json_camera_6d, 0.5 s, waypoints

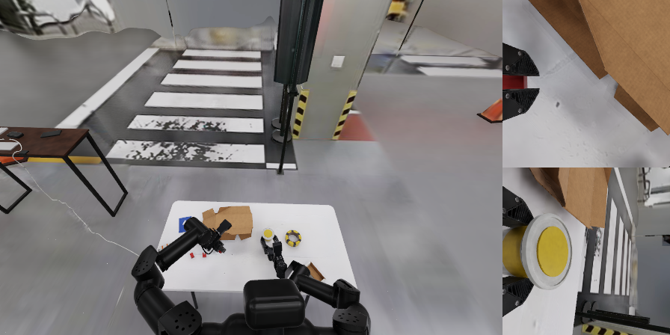R 101 428 1299, -23 -43 87, 97 -17 18, 58. L -171 477 1230, 16 54 83, 76 47 -46, 17. Camera 1299, 2 -70 -71
{"right": {"position": [0.101, 0.428, 1.299], "rotation": [-0.069, -0.886, -0.459, 0.970, -0.168, 0.177], "gripper": 0.058}, "left": {"position": [-0.171, 0.477, 1.230], "rotation": [0.633, -0.700, 0.331, 0.757, 0.468, -0.456], "gripper": 0.017}}

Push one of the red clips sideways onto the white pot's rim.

{"right": {"position": [0.083, 0.463, 1.258], "rotation": [-0.168, -0.846, -0.506, 0.807, -0.413, 0.422], "gripper": 0.045}, "left": {"position": [-0.172, 0.472, 1.230], "rotation": [0.632, -0.704, 0.325, 0.758, 0.472, -0.451], "gripper": 0.004}}
